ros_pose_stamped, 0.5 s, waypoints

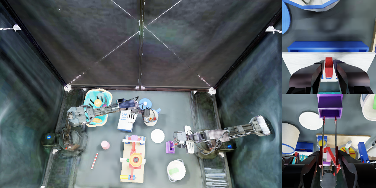R -25 -225 197, 0 60 -80, -100 0 0, 33. L 170 57 86, -1 8 -100, -99 13 2, 14. Camera -229 5 1247, 44 -1 -90, 2 -100 2
right_pose: {position: {x: -0.0246, y: -0.2254, z: 0.1967}, orientation: {x: -0.673, y: 0.669, z: 0.221, w: 0.222}}
right_gripper: {position: 0.0332}
left_pose: {position: {x: 0.1699, y: 0.0572, z: 0.0861}, orientation: {x: -0.657, y: 0.753, z: 0.032, w: 0.023}}
left_gripper: {position: 0.0140}

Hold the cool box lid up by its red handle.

right_pose: {position: {x: -0.0258, y: -0.2237, z: 0.1961}, orientation: {x: -0.675, y: 0.668, z: 0.221, w: 0.224}}
right_gripper: {position: 0.0294}
left_pose: {position: {x: 0.1701, y: 0.0506, z: 0.0817}, orientation: {x: -0.651, y: 0.757, z: 0.035, w: 0.049}}
left_gripper: {position: 0.0101}
